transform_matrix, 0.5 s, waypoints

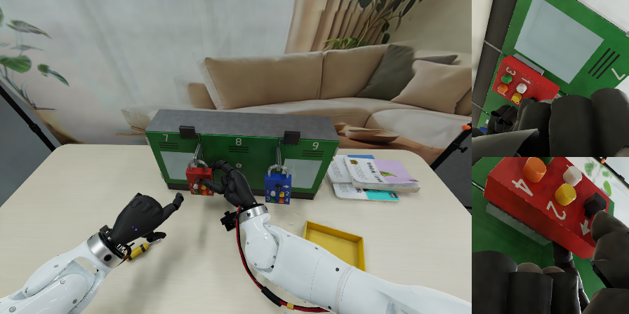R 542 73 161, 19 94 27, -98 19 3, 34, tips -10 -132 194, -8 -172 192, -20 -127 109, -5 -129 101, 11 -124 92. L 465 197 131, 67 -19 -71, 60 -41 68, 95, tips -65 75 187, -56 184 194, -34 122 110, -15 126 104, -3 128 97. Camera 161 -12 613, 71 1 -70, 0 -100 -1
right matrix: 0.022 -0.982 0.186 0.542 0.272 0.185 0.944 0.073 -0.962 0.030 0.271 0.161; gripper: 0.034; thumb: -0.010 -0.132 0.194; index: -0.008 -0.172 0.192; middle: -0.020 -0.127 0.109; ring: -0.005 -0.129 0.101; little: 0.011 -0.124 0.092
left matrix: 0.427 0.603 0.674 0.465 0.890 -0.413 -0.194 0.197 0.161 0.683 -0.713 0.131; gripper: 0.095; thumb: -0.065 0.075 0.187; index: -0.056 0.184 0.194; middle: -0.034 0.122 0.110; ring: -0.015 0.126 0.104; little: -0.003 0.128 0.097

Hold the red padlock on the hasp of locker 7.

right matrix: 0.018 -0.982 0.188 0.542 0.268 0.186 0.945 0.073 -0.963 0.034 0.266 0.161; gripper: 0.000; thumb: -0.005 -0.137 0.190; index: -0.004 -0.166 0.188
left matrix: 0.428 0.602 0.674 0.464 0.889 -0.414 -0.195 0.197 0.161 0.683 -0.712 0.131
